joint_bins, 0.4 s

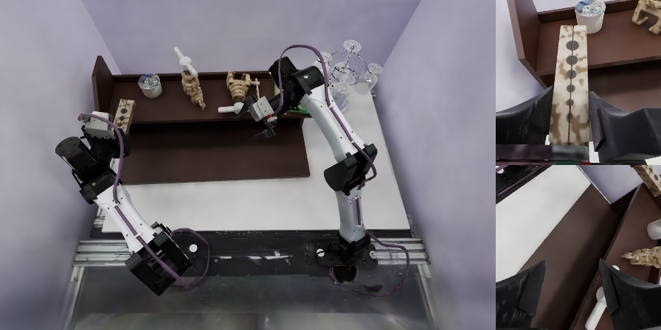R joints 32 124 140 -89 -62 -103, 311 52 297, -36 82 -44, 68 56 48, 74. L joints 45 52 43 -5 45 15, 288 437 275, 98 -1 -19, -3 -100 -9, 44. Camera -167 39 971, 46 0 -89, 3 -100 2

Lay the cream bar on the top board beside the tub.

128 128 128 128 128 128 219 105 172 147 154 95 116 0
